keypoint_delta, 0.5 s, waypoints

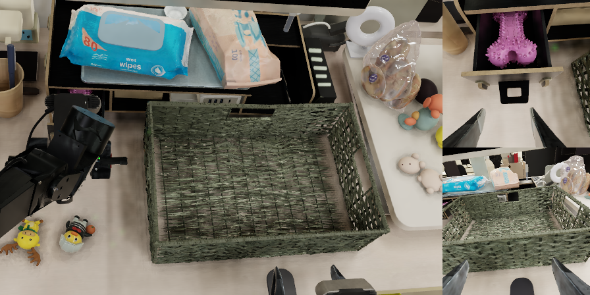R 266 764 282, -15 15 98, 99 10 13, 89. L -97 810 478, -6 75 65, 100 0 9, 50. Camera 898, 15 83 53, 98 -18 0

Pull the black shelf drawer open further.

L507513517494500500503500500
